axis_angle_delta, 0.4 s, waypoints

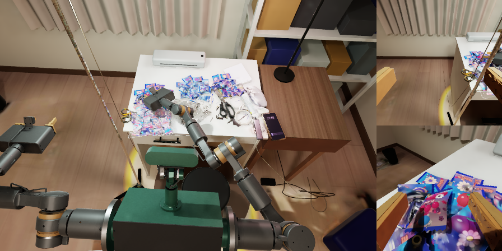R 705 193 87, 66 61 -44, 67 -74 -1, 49. L 327 500 365, 93 1 -36, 1 -100 1, 72. Camera -107 -50 1091, 52 2 -85, 6 -100 2

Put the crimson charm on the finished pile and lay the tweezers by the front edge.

right position: -1.0 -1.6 1.5; rotation: -0.71 0.71 -0.03 5.0; gripper: 4.9
left position: 0.0 0.0 0.0
